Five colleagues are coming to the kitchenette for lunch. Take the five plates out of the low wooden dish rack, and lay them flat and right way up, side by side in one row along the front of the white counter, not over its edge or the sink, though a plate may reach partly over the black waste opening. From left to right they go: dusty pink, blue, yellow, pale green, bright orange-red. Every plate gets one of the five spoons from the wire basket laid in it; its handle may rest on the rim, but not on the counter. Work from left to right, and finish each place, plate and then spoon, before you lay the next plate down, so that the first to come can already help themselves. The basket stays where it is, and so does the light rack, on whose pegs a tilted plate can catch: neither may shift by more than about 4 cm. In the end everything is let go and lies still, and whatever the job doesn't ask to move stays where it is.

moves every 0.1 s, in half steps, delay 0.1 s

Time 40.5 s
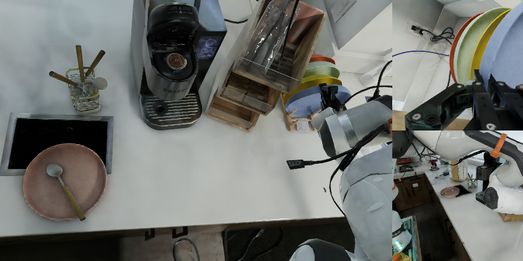C563 R646666374511534593542584465009e581590235

R487428450510498501491
R483402464509498500491
R483386464509498500491
R482386459
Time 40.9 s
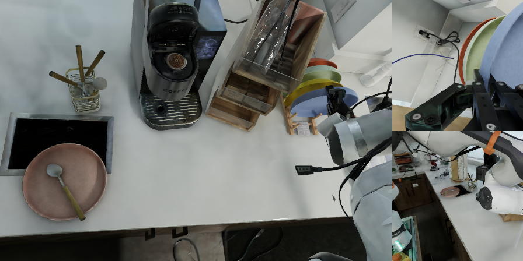C563 R647656370511530595543585468008e580585230

R482420462
R482452467
R478480473
R480494477
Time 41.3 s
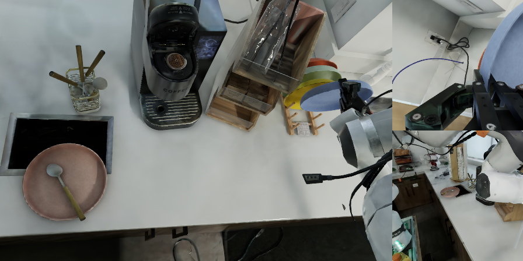C563 R647647367512528595543585470008e579581225

R482496480
R483492482
R485488485
R489486488
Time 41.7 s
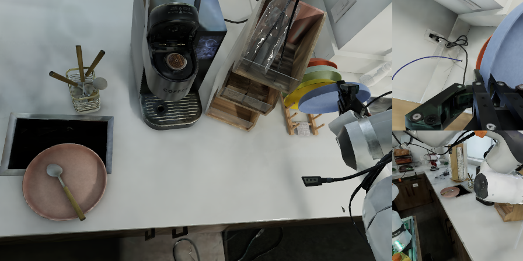C563 R646648366511529595542585469008e578581224

R493490492
R496496497
hold
R500504504
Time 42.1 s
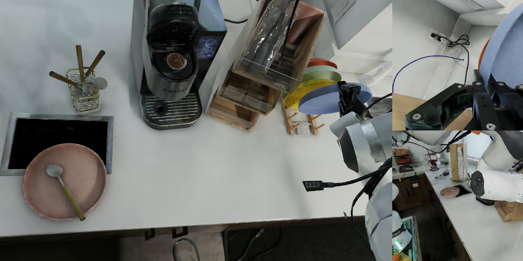C563 R645646364511529595542585469008e577579222

R501502506
R501502506
R503502505
R503502505
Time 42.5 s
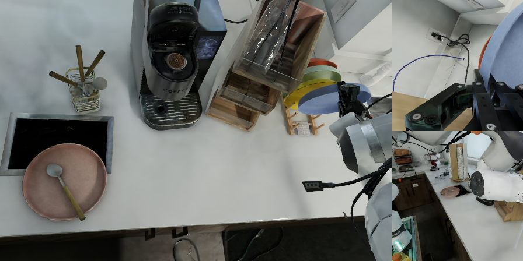C563 R644646364511529595542586470008e577579222

R505502504
R505502504
R505502504
R505502504
R505502504
R505502504
R505500504
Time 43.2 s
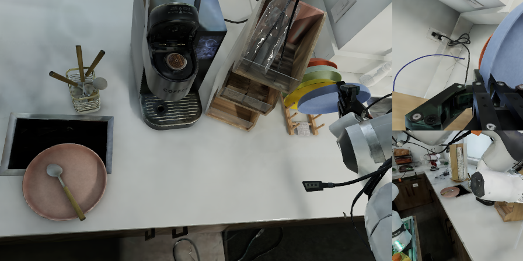C563 R644647364510529595542586470008e577579222

R505498504
R502496504
R502498504
hold
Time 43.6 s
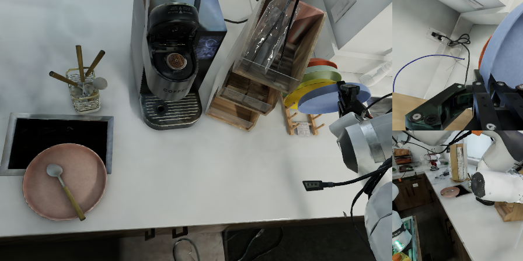C563 R645646365510528595542586470008e578579223

hold
hold
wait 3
R503490471
R506480444
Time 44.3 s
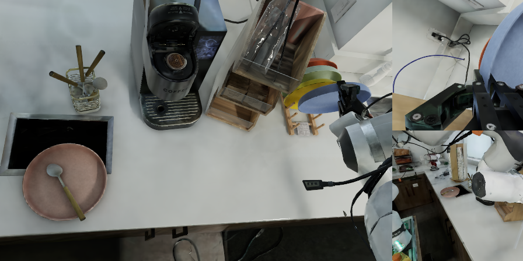C563 R645646365510528595542586470008e578579222

R486476400501486481492
R461472362502472467492
R421484338504458450492
R387494327506452440492
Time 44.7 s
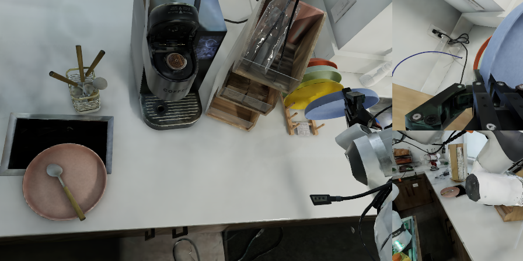C563 R646645356507528596553581473008e577576216

R359510331506446435492
R343522338505444434492
R339530347505442434492
R341534355506442433492
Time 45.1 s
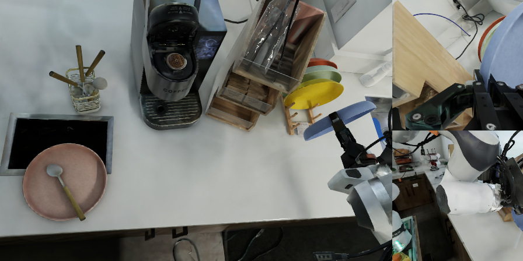C563 R631648336490528596580559492008e571570200

R345536363506440433492
R351536370506440433492
R357538376506438435492
R359538381507438437492
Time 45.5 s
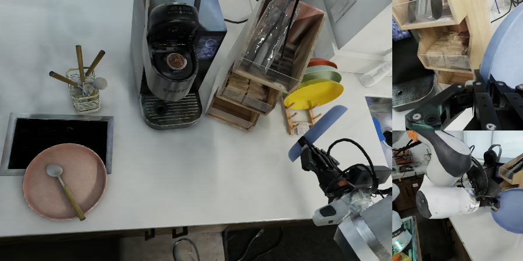C563 R610656320471534589594529520008e565567188

R365540387507438437492
R368540392508438439492
R372542399508436439492
R375542404509434441492
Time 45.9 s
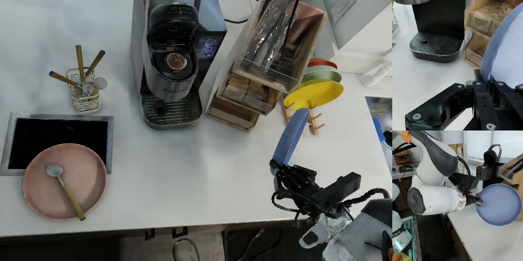C563 R592664306455546577586500550008e560567179

R380542411509434441492
R384542418509434442492e465512428
R386542425509432442492e470512432
R392544432511432441492
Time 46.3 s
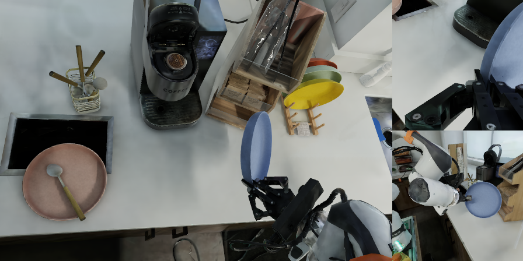C563 R572673293445560557556476579008e556567173

R401548440513434440492
R408550448515434439492
R413552454516432441492
R417554461516432441492
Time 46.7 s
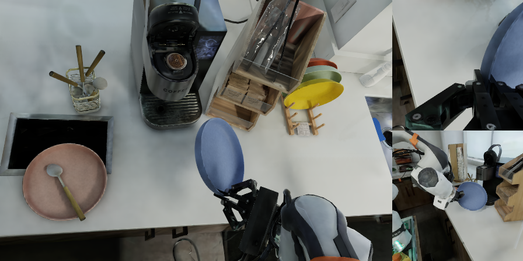C563 R557681287445573540516462591008e553568169

R422556470518432442492
R425558475521432443492
R431568486521430443492
R436576492521430443492
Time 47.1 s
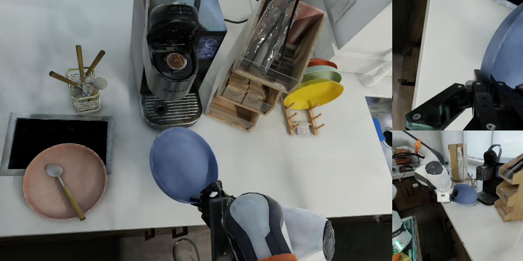C563 R544689283455585529473457586008e552568171

R453586501520436448492
R467594507518442454492
R488588507511458466492
R499578507508472477492
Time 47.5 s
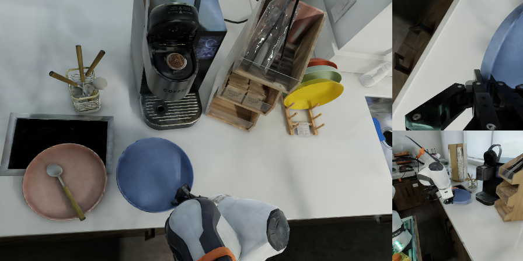C563 R536699283467591524443460572008e552567178

R506566511507484487492
R505556513506492494492
R502536512507496496492
R502520512505498497492
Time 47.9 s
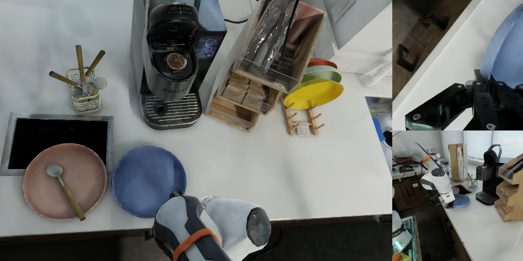C563 R537709282470593522434463566008e553567189

R503506510505500497492
R502500508505500497492
R505500504505500497492
R505500504505500497492
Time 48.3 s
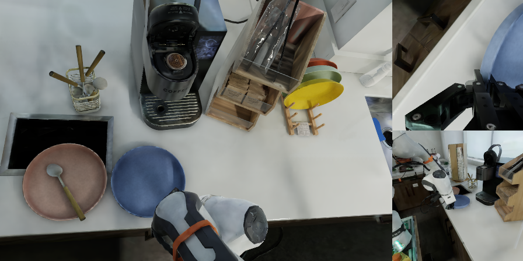C563 R536711283470593522434463565008e554568193

R504500503
hold
R504498498502500499519
R504498498502500499519
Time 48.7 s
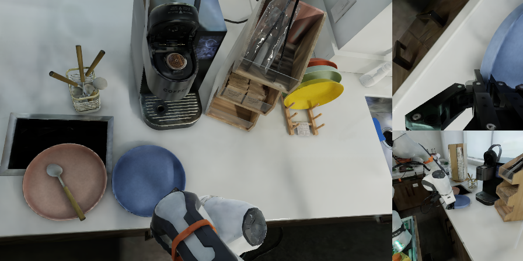C563 R537711284471593524434463565008e554568193

R503498496500500500518
R501500497500500500510
R500500496
R500500496
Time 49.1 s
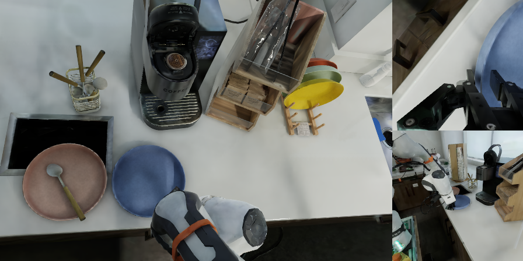C563 R537711284471593524434462565027e554568193

R500500496
R500500496
R500500496
R500500496
R501498497
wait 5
R506482494
R510468490
R515446485
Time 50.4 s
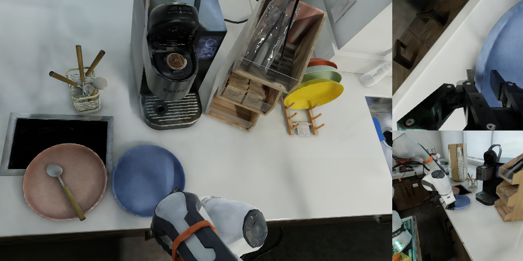C563 R537710284472593525433462564027e554567190

R516430480499500503500
R506412494513490507500
R496398509529480511500
R462400548549470514515
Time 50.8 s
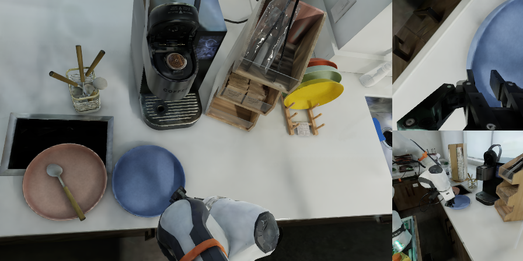C563 R538701284470591528432459561027e553567181

R428404581563462520515
R400422609573460517512
R391432637581460510500
R395448649583466502500e496496621
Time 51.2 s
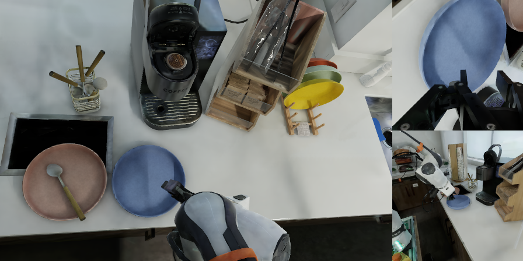C563 R527685293453573550430435530042e556567175

R415468636571474496500e489498625
R409476646574474494500e486502640
R424486624558480493500e487504626
R419488631564478488500e488510632
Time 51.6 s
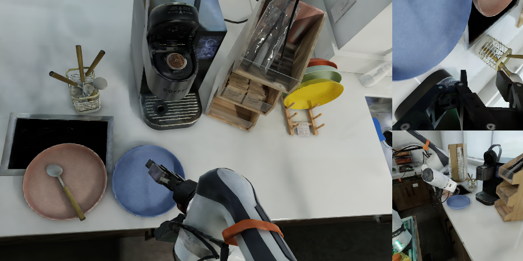C563 R517679305448557564428431503042e556567182

R444496606547484490500
R438496616555484488500
R426492627566480482500
R412488644577478478500
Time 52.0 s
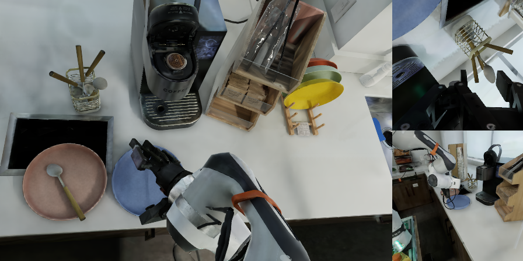C563 R505673320442535574426440471042e555568196

R406498649574478478500
R404506650570480478500
R418520634552484483500
R429528616536488487500
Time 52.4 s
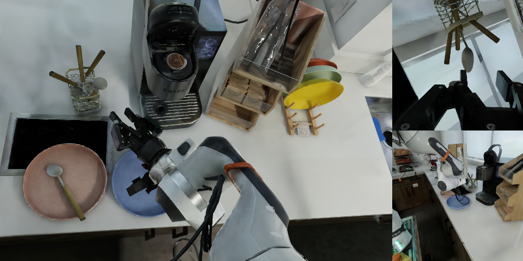C563 R491668337436514575426465443042e553573212

R454530582521494493500
R471526555511498496500
R484522534
R492518523
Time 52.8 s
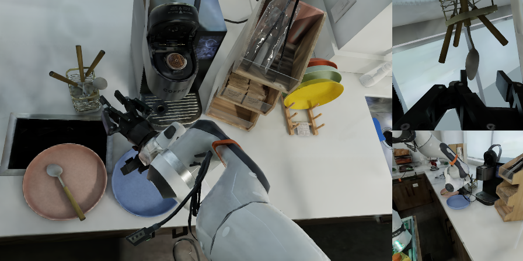C563 R486670345434509575426472439042e552577222

R493516517
R495518516
R496518514
R497514511
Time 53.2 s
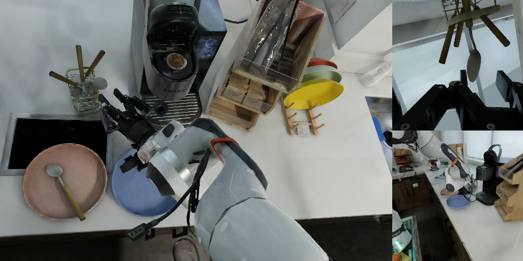C563 R485671347434509575426473438042e552578223

R499508507
R502502504
R503496501
R504494500
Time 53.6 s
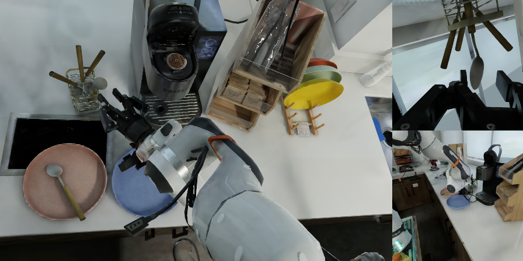C563 R485673348434509575426473439042e552579226

R504494498
R505496497
R503498496
R503498496
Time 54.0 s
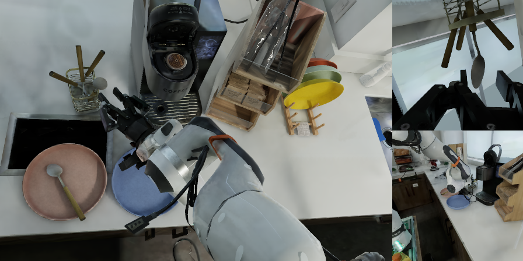C563 R485672348435509575426473439042e552579226

R502498495
R502498495
R502498495
R502498495
R502498495
R502498495
R502498495
R502498495
R500498496
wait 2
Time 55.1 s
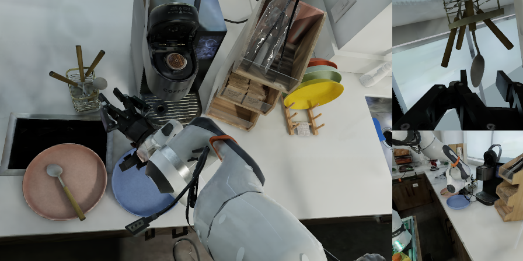C563 R485672348435509575426473439042e552579225

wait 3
R489502513
R478504526
R467504539
R460508552
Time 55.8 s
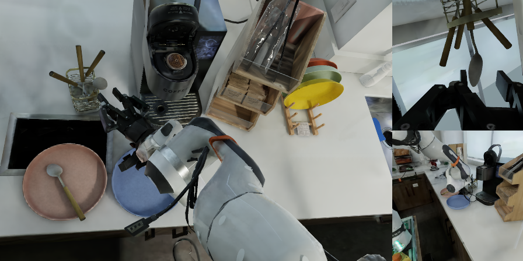C563 R484671348434508575426473438042e552579225

R457516558
R454524562
R463528550
R474528539
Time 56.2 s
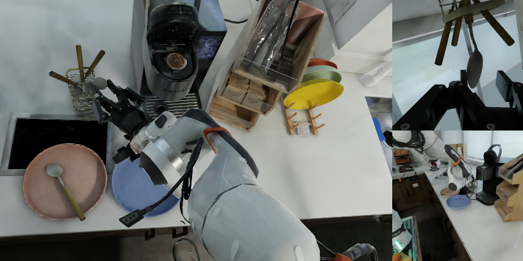C563 R479670353434507574427473437042e551581228

R482526530
R489524526495502496500
R490520524
R490516519
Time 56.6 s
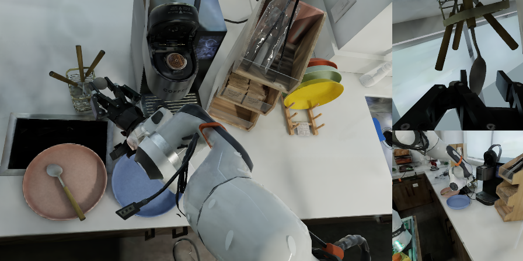C563 R478671355434508575427472438042e550583231

R493512513497500499460
R498508508500500500460
R502504504500500500460
R504500500500500500471e491498496
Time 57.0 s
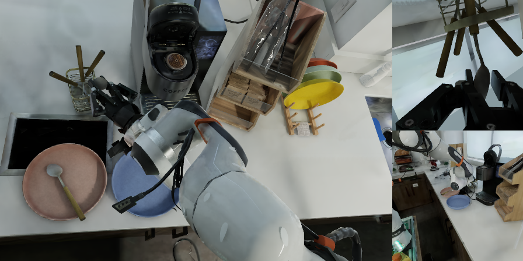C563 R476673357434509575426472438025e549584233

R504496498500500500480
R502494495500500500489
R505498493498500501491
R505498493499500503491
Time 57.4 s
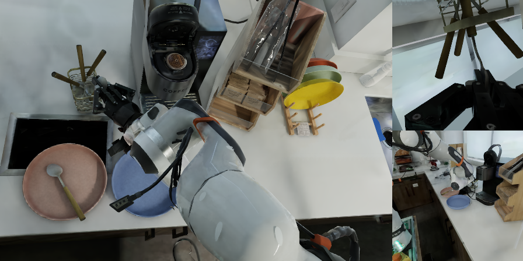C563 R476673358434509575426473438009e548585233

R505498493499500503491
R505498493
R502498492
R502498492
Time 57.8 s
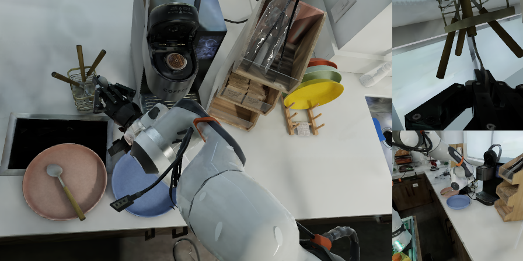C563 R477673358434509575426473439009e548585233

R501498490
R501496493
R499496494
R498496496
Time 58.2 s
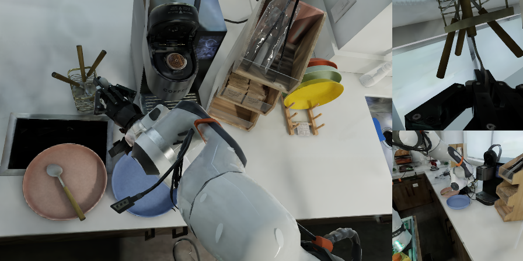C563 R477673357434509575426472438009e548584232

R497496499
hold
R498496501
R498496501
R498496501
R499496503
R499496503
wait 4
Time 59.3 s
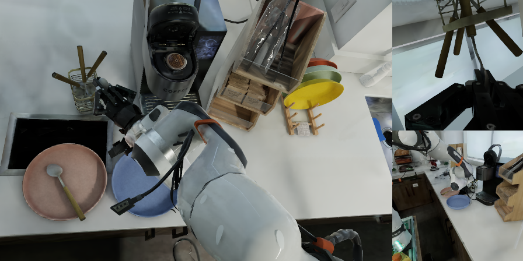C563 R477673357434509575426472438009e548584232

hold
R496484502498500496491
R492466502495500496491
R489450501493500492491
R487440501492500489491
R484432500491500487491
